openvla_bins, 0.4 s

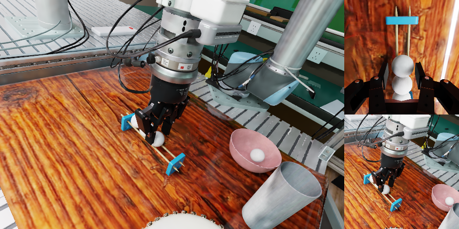R -33 46 437, -21 77 60, -68 32 -66, 45. Camera 364, 21 -77 -60

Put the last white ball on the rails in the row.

190 126 131 140 86 95 130
